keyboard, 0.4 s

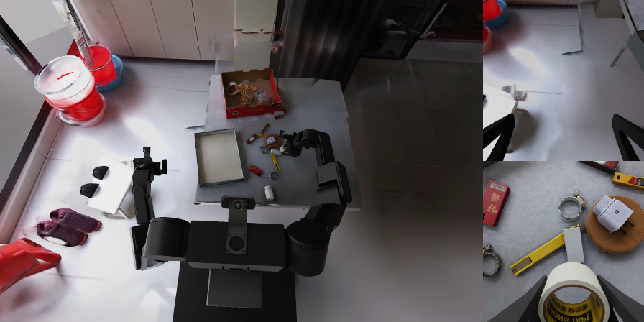R 230 1185 691, -48 86 15, 30 0 95, 48. L -393 1155 609, 0 62 78, 100 3 -2, 99. Camera 1255, 1 88 47, 100 -1 0

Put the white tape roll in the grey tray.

R> a49 r20 s5 x44 L> x1
